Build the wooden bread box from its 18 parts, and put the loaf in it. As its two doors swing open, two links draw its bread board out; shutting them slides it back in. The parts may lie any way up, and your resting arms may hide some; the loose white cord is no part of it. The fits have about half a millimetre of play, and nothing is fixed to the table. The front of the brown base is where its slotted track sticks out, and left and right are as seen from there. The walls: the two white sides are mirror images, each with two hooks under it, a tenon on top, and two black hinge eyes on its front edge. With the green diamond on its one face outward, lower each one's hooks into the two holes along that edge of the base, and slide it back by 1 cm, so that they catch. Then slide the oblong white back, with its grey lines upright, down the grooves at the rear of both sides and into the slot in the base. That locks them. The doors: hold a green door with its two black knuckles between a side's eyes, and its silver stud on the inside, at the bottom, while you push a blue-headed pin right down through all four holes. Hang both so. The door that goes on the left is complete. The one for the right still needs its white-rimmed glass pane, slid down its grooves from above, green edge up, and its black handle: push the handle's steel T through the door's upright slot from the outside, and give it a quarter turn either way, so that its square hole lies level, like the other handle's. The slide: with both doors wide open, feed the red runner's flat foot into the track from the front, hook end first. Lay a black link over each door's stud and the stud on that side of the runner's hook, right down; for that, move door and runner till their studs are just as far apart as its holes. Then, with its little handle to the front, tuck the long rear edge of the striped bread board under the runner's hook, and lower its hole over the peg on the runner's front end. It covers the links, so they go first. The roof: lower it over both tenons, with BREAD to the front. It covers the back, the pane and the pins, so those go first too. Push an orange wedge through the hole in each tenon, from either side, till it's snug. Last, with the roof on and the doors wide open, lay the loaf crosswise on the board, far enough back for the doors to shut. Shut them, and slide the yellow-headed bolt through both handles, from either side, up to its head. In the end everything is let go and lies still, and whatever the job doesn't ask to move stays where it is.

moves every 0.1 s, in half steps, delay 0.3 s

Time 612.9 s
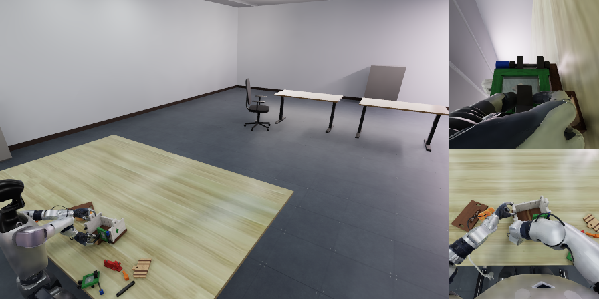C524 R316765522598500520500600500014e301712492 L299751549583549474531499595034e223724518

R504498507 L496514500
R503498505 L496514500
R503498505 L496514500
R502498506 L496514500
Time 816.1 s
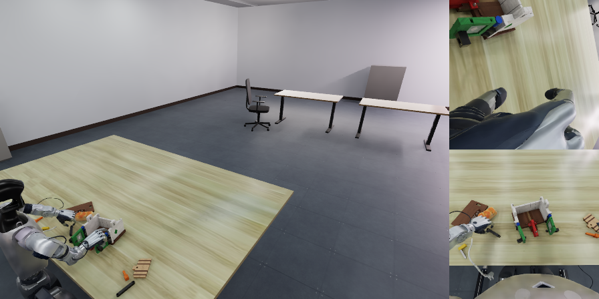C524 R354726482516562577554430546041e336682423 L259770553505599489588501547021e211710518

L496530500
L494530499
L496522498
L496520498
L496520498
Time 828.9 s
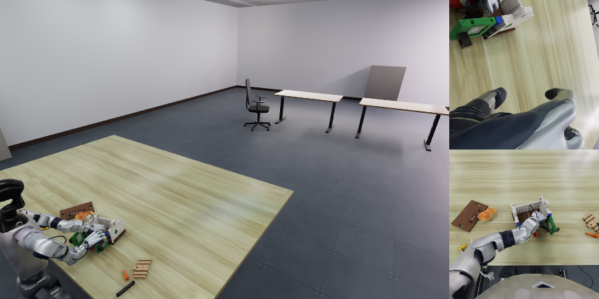C524 R354726482516562577554430546041e336682423 L322771521504599489592500539013e255727516

hold
hold
hold
hold
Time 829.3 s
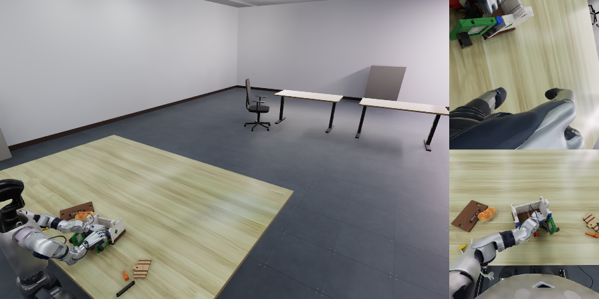C524 R354726482516562577554430546041e336682423 L322772521504599489592500539013e255728516

hold
L498502501500500500514
L498502501500500500514
L498502501500500500511
L500498500
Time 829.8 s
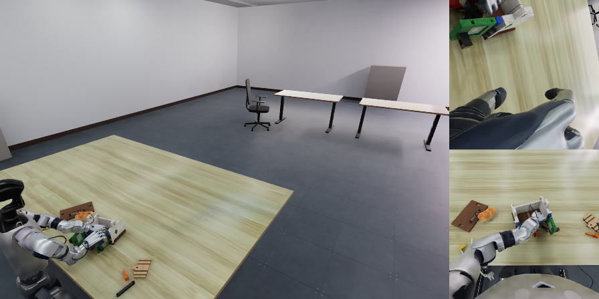C524 R354726482516562577554430546041e336682423 L322772521505599489592500538013e255728516

hold
hold
hold
hold
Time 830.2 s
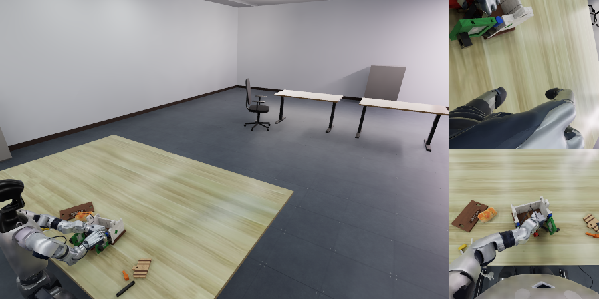C524 R354726482516562577554430546041e336682423 L322772521504599488592501538019e255728515

hold
hold
hold
L501480502
L499462503
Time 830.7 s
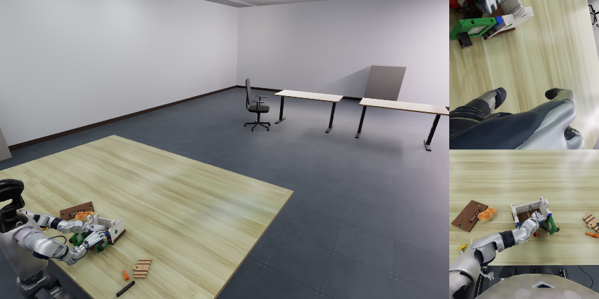C524 R354726482516562577554430546041e336682423 L322772521505599488592501538019e255727516

L500444504
L503436505
L503420505502500499478
L504406502502500499478
L505418504502488503495
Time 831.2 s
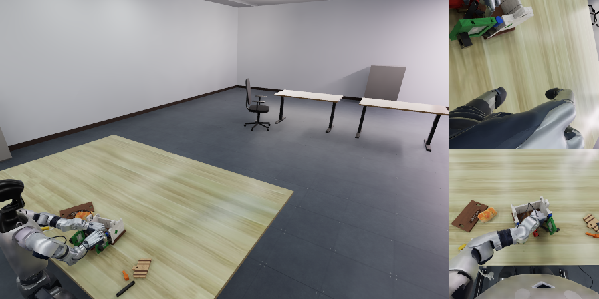C524 R354726482516562577554430546041e336682423 L321766521503599487592502538019e254726518

L505440504503476508500
L504494507503474508500
L503530508503480505500
L499550510503486505500
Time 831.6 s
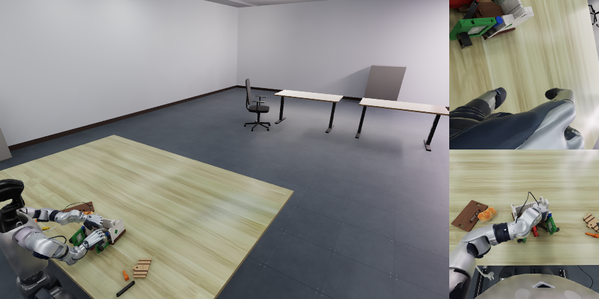C524 R354726482516562577554430546041e336682423 L322752521501599488590504543000e255722521

L500536512504492502500
L501528509
L502526506
L502526503
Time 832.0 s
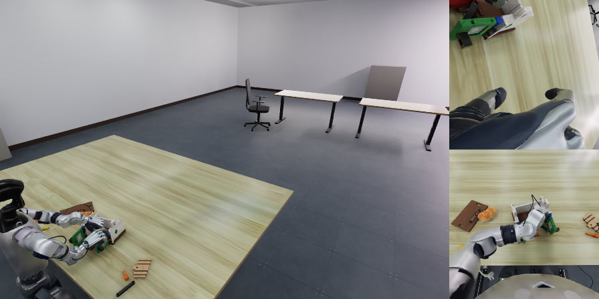C524 R354726482516562577554430546041e336682423 L322757521499599488586507550000e258723518

L502522503
L502518503
L501518502
L501518502
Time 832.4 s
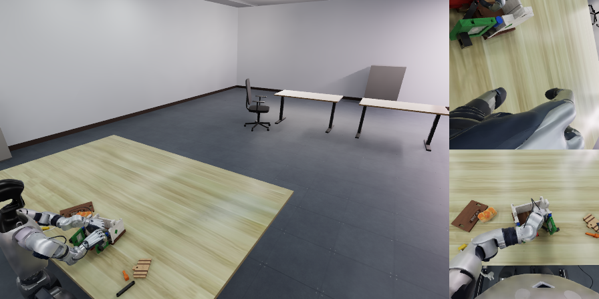C524 R354726482516562577554430546041e336682423 L322762522499599489586506551000e258725517

L501518502
L501512502
L500506500
hold
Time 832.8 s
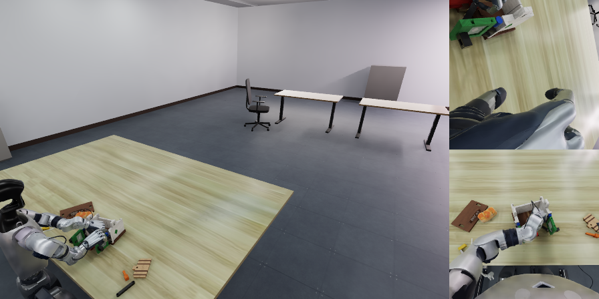C524 R354726482516562577554430546042e336682423 L322765522500599490586506551000e258726516

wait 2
L502508499
L502516499
L500520500
L498520501
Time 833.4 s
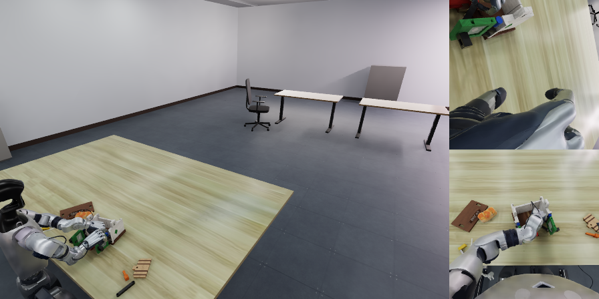C524 R354726482516562577554430546042e336682423 L322766522499599490586506551000e258726515

L500514500
L500514500
L500516500
L500514500
